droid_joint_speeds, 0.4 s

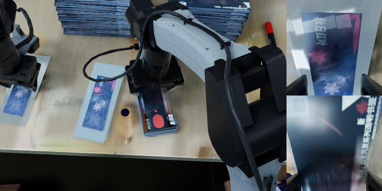R joints 26 124 95 -62 0 13, 366 -50 42, 0 -1 -100, 24 -97 1, 74. L joints 6 119 82 -54 0 14, 372 270 18, -2 -1 -100, -14 -99 1, 61. Camera -1 -7 714, 46 -3 -89, 3 -100 5

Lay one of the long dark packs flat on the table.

[-0.06, -0.07, 0.14, -0.22, 0.01, -0.06, 0.30, -0.03, -0.10, 0.12, -0.23, 0.00, -0.03, 0.38]
